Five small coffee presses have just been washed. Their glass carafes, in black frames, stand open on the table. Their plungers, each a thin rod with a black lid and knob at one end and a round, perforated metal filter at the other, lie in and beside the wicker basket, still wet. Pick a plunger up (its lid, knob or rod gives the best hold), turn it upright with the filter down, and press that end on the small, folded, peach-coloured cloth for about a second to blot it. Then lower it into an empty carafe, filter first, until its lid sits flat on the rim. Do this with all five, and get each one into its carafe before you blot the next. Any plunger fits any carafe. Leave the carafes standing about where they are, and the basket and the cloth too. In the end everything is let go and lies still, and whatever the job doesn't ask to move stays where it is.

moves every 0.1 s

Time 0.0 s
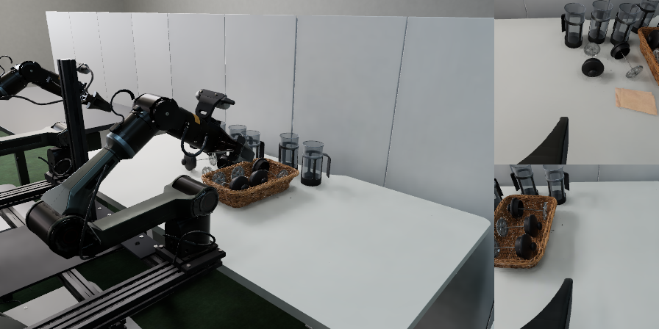C521 R493575466558553561571502430098 L388573569570553548560494420098

L505503505497500503460
L510506511494499505460
L518515522491500513460
L524521531490501519478
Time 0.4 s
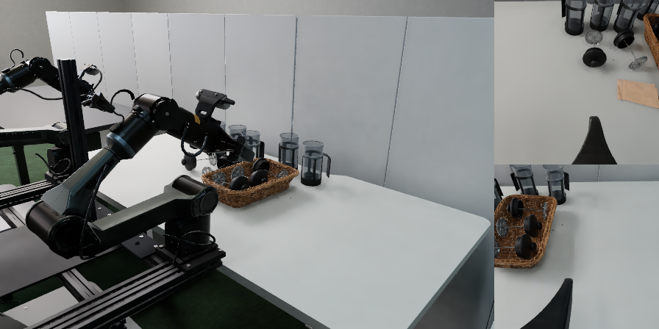C521 R493575466558553561571502430098 L392577572564564543560493421048

L524528538498511529491
L522530541507521537500
L518525539515531540500
L516521536520537539500
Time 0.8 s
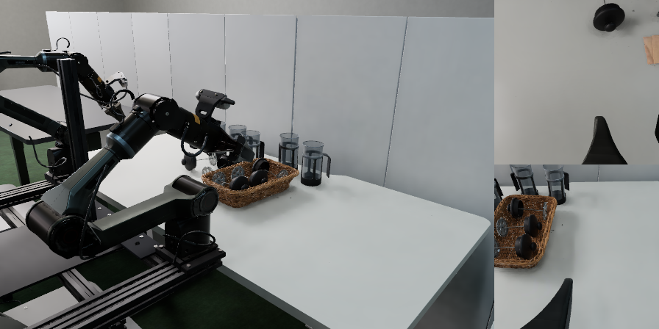C521 R493575466558553561571502430098 L398588584540585534537519409043

L516516532522542537500
L517513530521545536500
L520511528520547535500
L523511526520547535500
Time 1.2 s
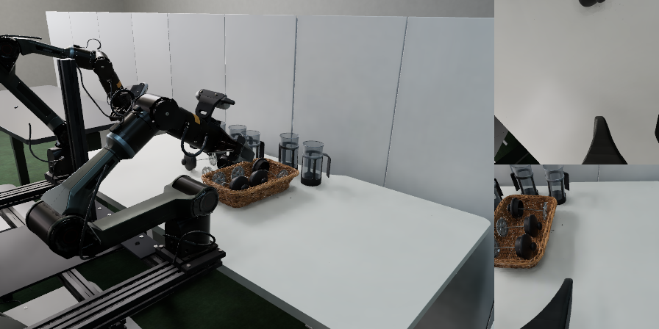C521 R493575466558553561571502430098 L402593593521590538476542413043

L527512523519548534500
L530513521518548534500
L533514519517549534500
L536515517517550533500
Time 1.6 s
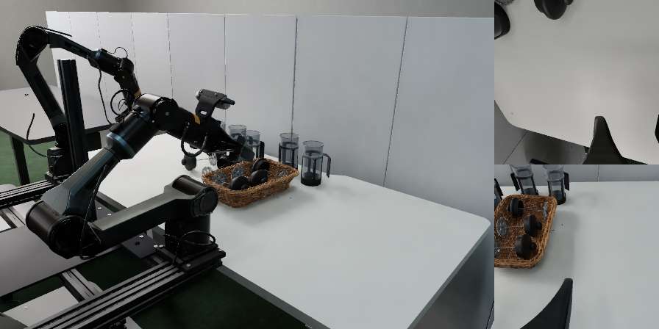C521 R493575466558553561571502430098 L410598599509589545426536444043

L539516513516550533500
L541518510515550533500
L544520506515550534500
L545522503515550534500
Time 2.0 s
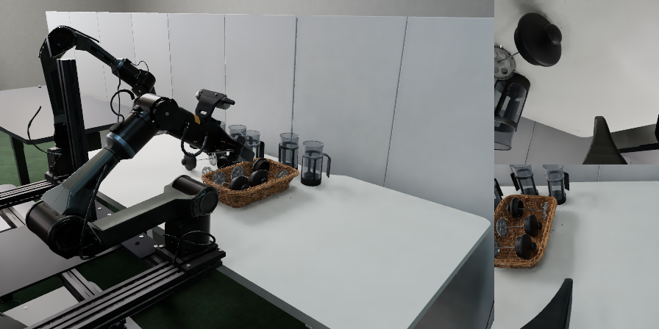C521 R493575466558553561571502430098 L424606602505582557400501506043

L546524498515550534500
L547526495515550533500
L543526492515547531500
L540525490514543529500
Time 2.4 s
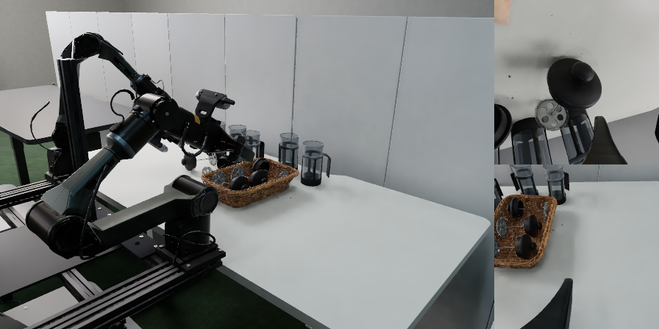C521 R493575466558553561571502430098 L438615600510576565424464554043

L533521490511535523500
L527518491509528519500
L519512493507520513500
L513509495505514509500
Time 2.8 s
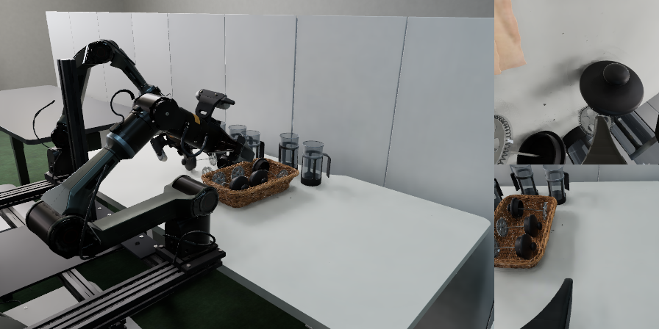C521 R493575466558553561571502430098 L446621597515572567452446569043

L507504497503508505500
L504502499502504503500
L503501499501502502500
L502500500
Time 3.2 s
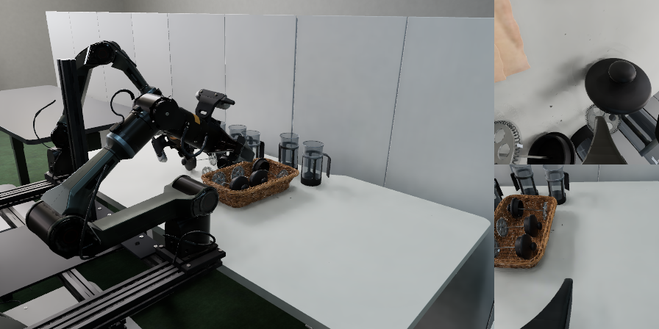C521 R493575466558553561571502430098 L447622597517572567456444570043

hold
hold
hold
hold
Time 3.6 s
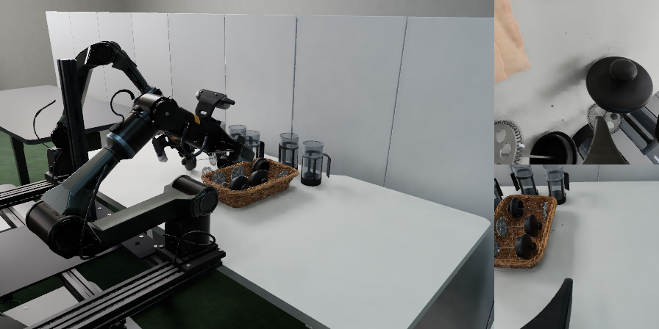C521 R493575466558553561571502430098 L448622597517572567458444571043

hold
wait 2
L496507505
L492514510
L488523515501499500500
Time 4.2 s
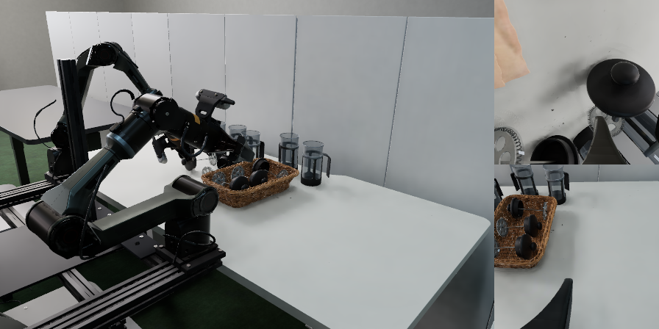C521 R493575466558553561571502430098 L447624598517571568459442570043

L485530518
L486527515
L488523511
L492516507
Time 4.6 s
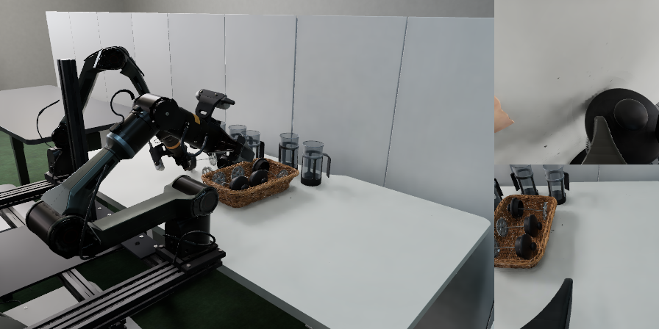C521 R493575466558553561571502430098 L443632603516571569458442570043

L493512504
L495508502
L495505501
L496504501
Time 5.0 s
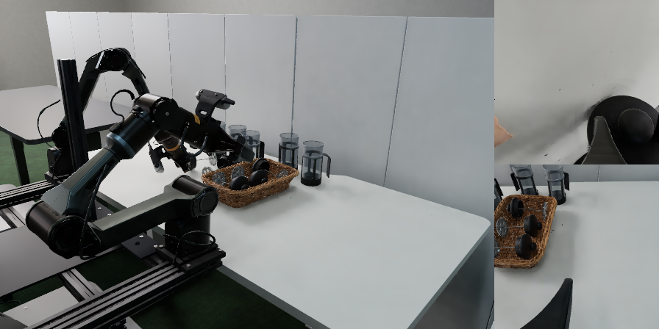C521 R493575466558553561571502430098 L443633603517570569458442570043

L495504501
L495504500
L496504500
L497503500499500501460
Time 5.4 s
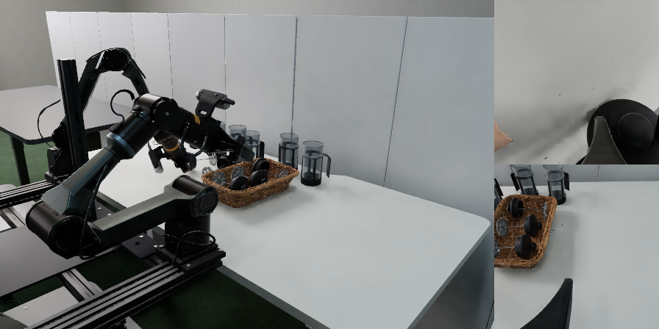C521 R493575466558553561571502430098 L442634604517571568458442570035

L498502500499500501460
L499501500500500500473
L499501500500500500476
L499501500500500500476
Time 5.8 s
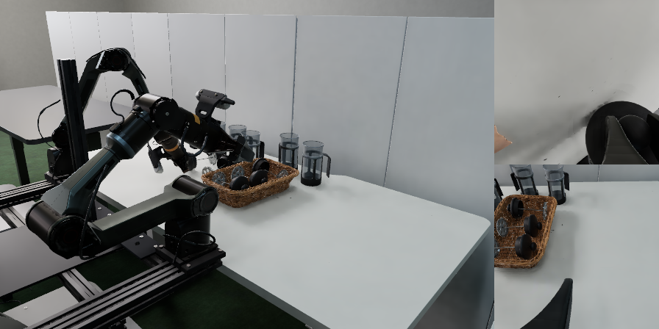C521 R493575466558553561571502430098 L442634604517571568458442570025

L499500500500500500476
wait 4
L500489499499499500490
L500478499499498499490
L501458493494492489490
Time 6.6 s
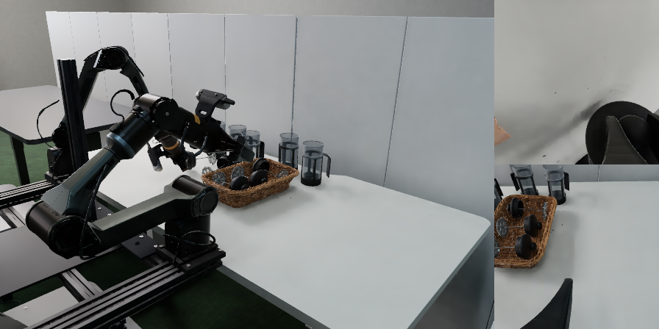C521 R493575466558553561571502430098 L441631603516572567457444571025

L503442488489486479490
L505440479482479468490
L506444472476474461490
L507449467472471457490
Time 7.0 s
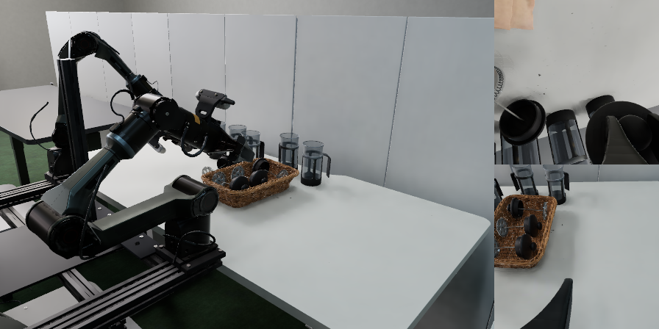C521 R493575466558553561571502430098 L442613597527577558426478564025

L508450465469470454490
L509449463467471454490
L511448462465473454490
L511452461461473457490
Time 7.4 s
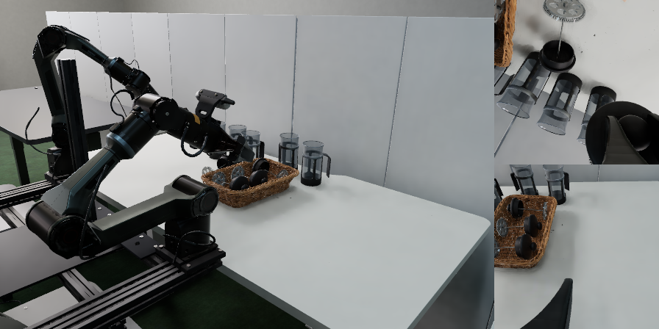C521 R493575466558553561571502430098 L443598587547577543412536532025

L512456460458473459490
L512464460455473463490
L512470462453473466490
L513476465451472470490
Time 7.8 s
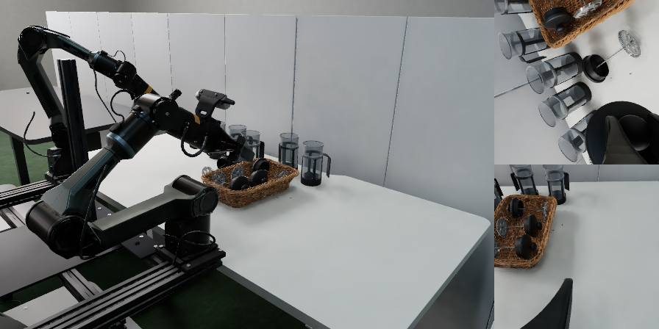C521 R493575466558553561571502430098 L445590577563572528428568486025

L515480468449471472490
L516485473448470475490
L517488476447469477490
L517493483449467480490
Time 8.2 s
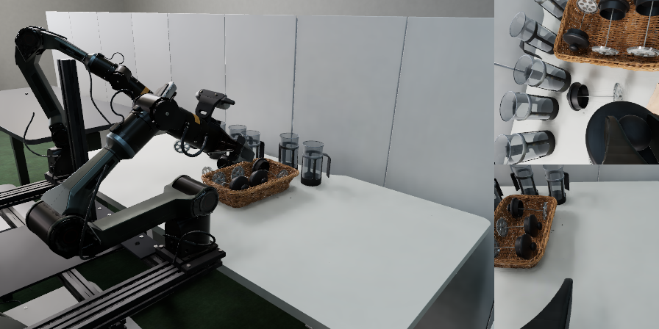C521 R493575466558553561571502430098 L448589568573567514460558429025

L517497489449466482490
L516507495455468485490
L515515499461471487490
L513522501473479490490
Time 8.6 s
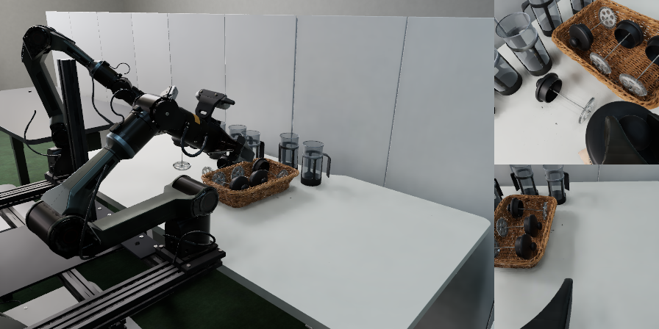C521 R493575466558553561571502430098 L451596566577563510502513401025

L511525501482486491490
L508519499491493493490
L507511498496497494490
L507503498499499494490
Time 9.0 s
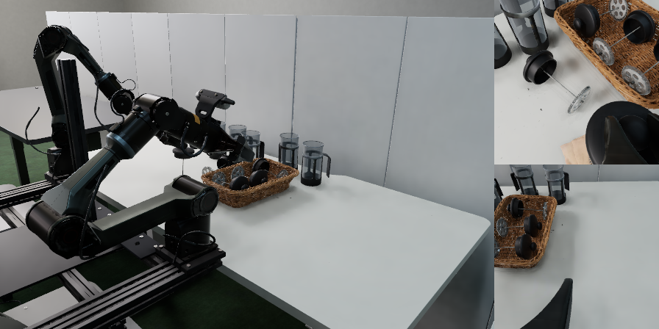C521 R493575466558553561571502430098 L451605566577563510512502401025

L508498498499500494490
L508495498499500495490
L508492498499500495490
L508491499500501496490
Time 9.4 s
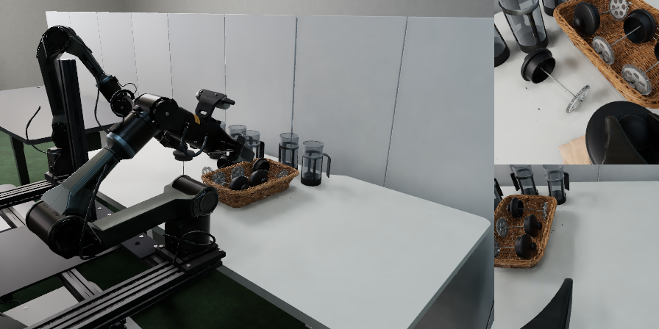C521 R493575466558553561571502430098 L451607565578562510512501401025

L507491499500501496490
L507491499500500496490
L507491499500500496490
L507492500500500497490
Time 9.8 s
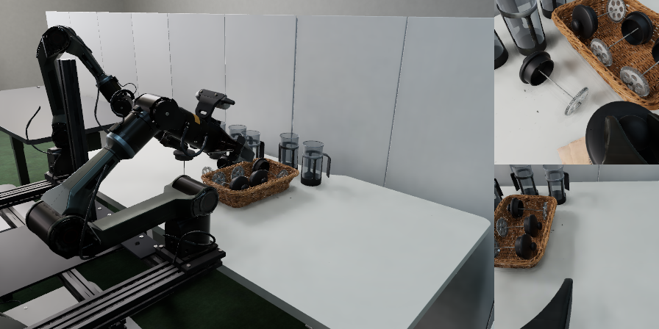C521 R493575466558553561571502430098 L451606565579561509511501401025

L505493500
L504495500
L502497500
L502498500
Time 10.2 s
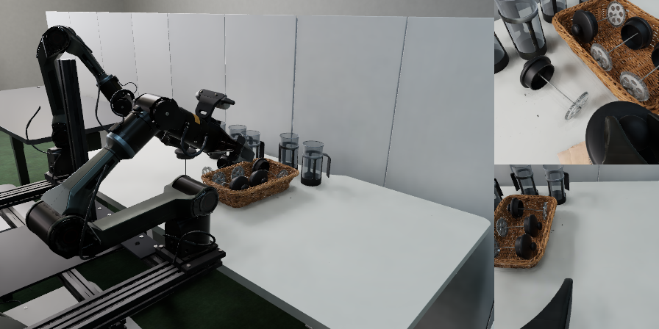C521 R493575466558553561571502430098 L452605565580560510512501401025

hold
hold
hold
hold
L498502500502501498490
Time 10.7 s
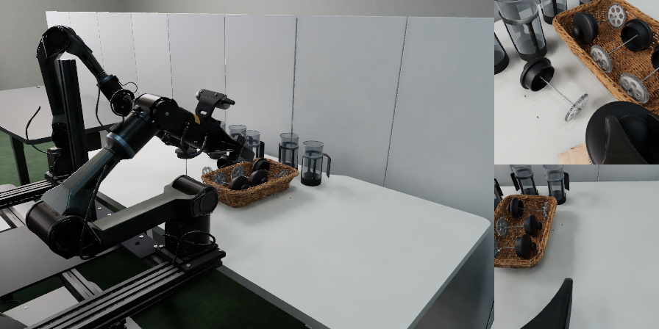C521 R493575466558553561571502430098 L453604565580559510512500401025

L497504500504502497490
L497508499504502498490
L497512499503501500490
L497515499
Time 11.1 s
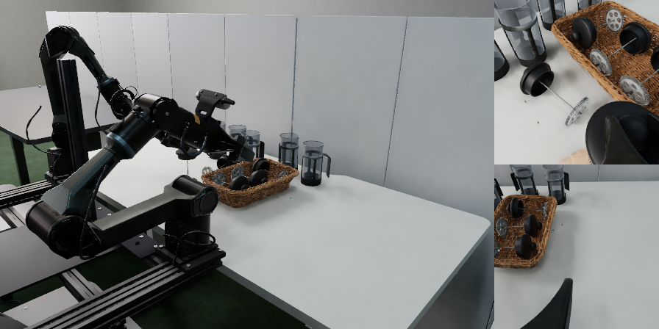C521 R493575466558553561571502430098 L453606565582556510510503401025

L498518500
L497518500500500503490
L495516500500500504490
L494514500500500504490
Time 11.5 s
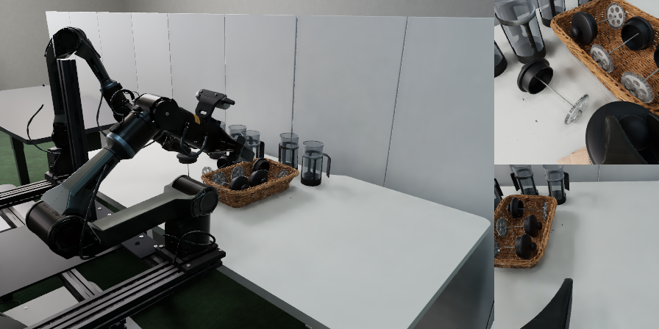C521 R493575466558553561571502430098 L454608565582556510510503401025

L493516500500500505490
L492515500500500505490
L492515500500500506490
L491515499500500506490
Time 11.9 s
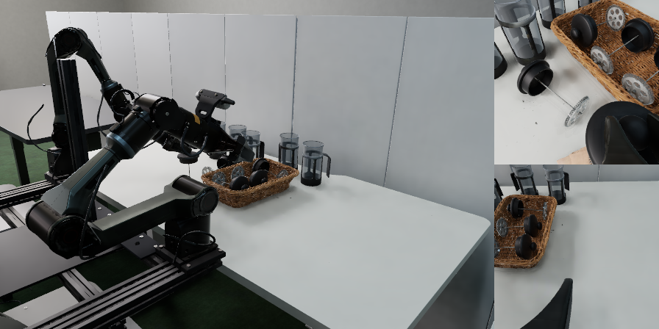C521 R493575466558553561571502430098 L454608565583555510510503401025

L491515500500500506490
L491515499500501506490
L491515499500500506490
L491514500500500506490
L492513500500501505490
L493510500500500504490
L495506499500500503490
L496502500500500502490
L496499500500500501490
L494494500500500500490
L493490500500500499490
L496481501
L501472503
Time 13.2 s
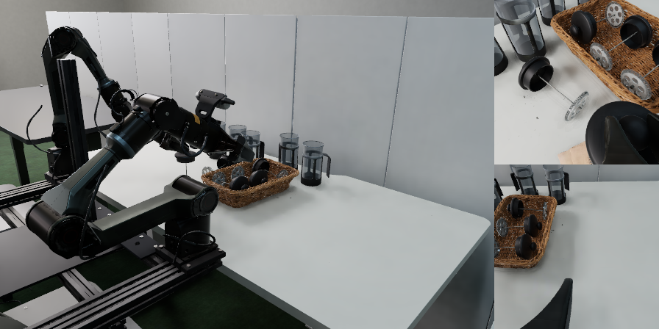C521 R493575466558553561571502430098 L452607565582557510510503401025

L509454512501497497490
L516439520501495496490
L522435536501491495490
L524438549501488496490
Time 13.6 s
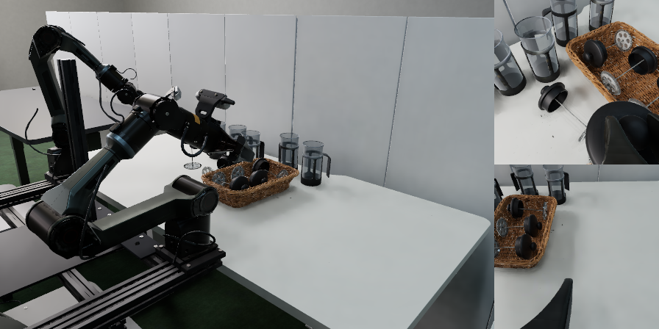C521 R493575466558553561571502430098 L458591572582555515516503401025

L521444560500485498490
L517447565500484500490
L510455570499483502490
L504462573498483505490
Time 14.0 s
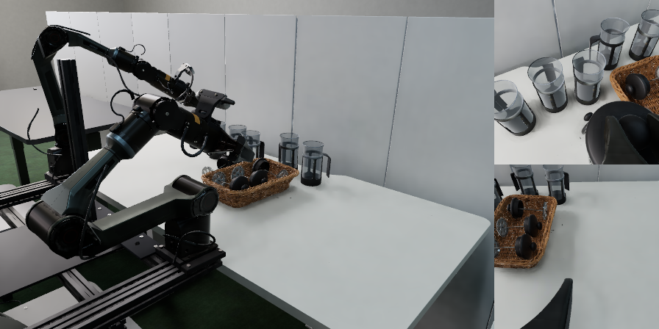C521 R493575466558553561571502430098 L464576594577557530534503406025

L496471575497483507490
L490476576496482509490
L485484568495484509490
L482490560495485508490
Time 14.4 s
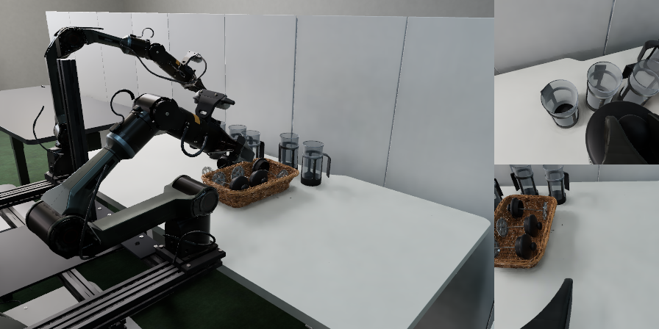C521 R493575466558553561571502430098 L462571618563567540551503414025

L482494546496488507490
L484495536497491505490
L488494524498494503490
L492492516499496501490
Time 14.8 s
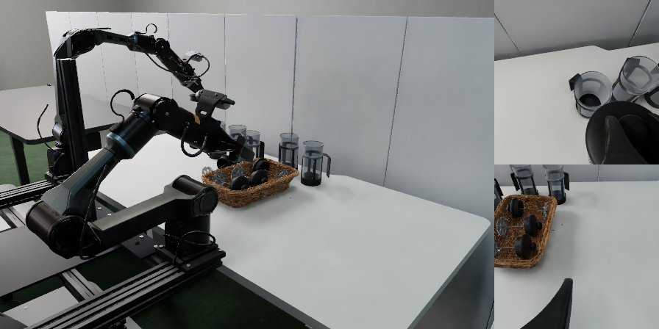C521 R493575466558553561571502430098 L457573629554573542559503419025

L496491510
L498490506
L499490503
L499489503
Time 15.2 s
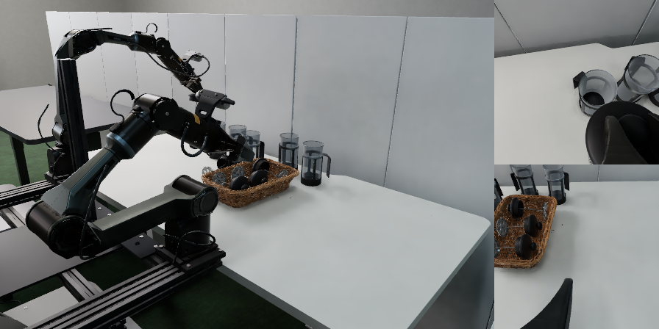C521 R493575466558553561571502430098 L456573630552574542560503420025

L499489503
L499490503
L500491502
L500492501
L500493500
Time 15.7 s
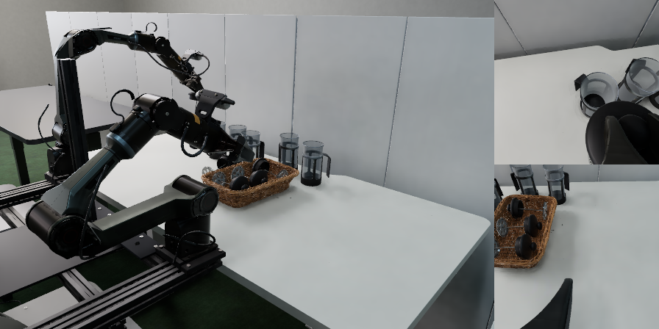C521 R493575466558553561571502430098 L456572631553574543560503420025

L500495500
L500497500
hold
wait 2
L508499507
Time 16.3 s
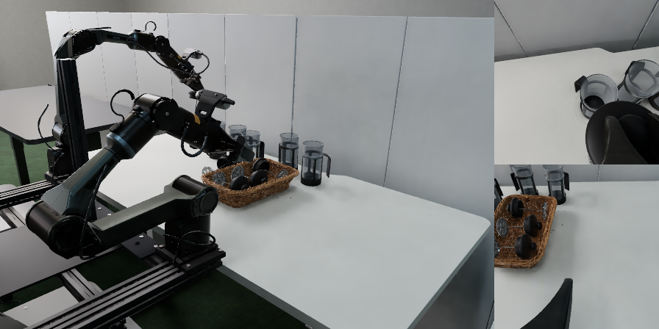C521 R493575466558553561571502430098 L456571631553573543560503420025

L516498514
L530501525501500500490
L538507533
L536515531500500501490
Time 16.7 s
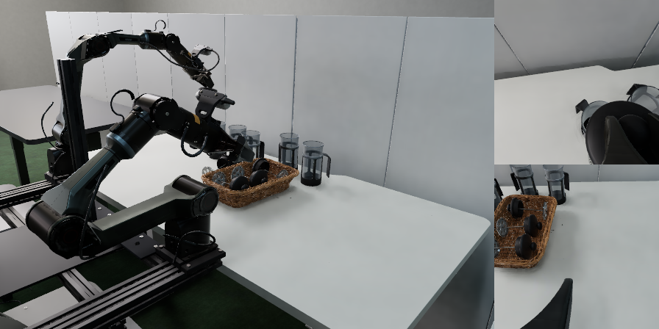C521 R493575466558553561571502430098 L465568638555570545561503421025

L531519527
L521522519
L515522514
L510522510
